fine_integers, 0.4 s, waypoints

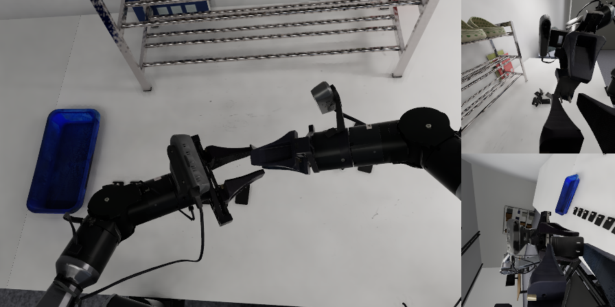R 237 51 295, -3 97 -22, 25 -21 -95, 50. L 234 73 278, 42 -88 -23, -91 -40 -11, 34. Camera 22 20 823, 39 14 -91, 4 -99 -14
23707,5134,29481,-17802,-2478,-1469,4982,23365,7339,27821,16906,-12099,14467,3426

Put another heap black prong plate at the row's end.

23692,5113,29465,-17789,-2497,-1464,4412,23704,7190,27948,16818,-12184,14608,3512
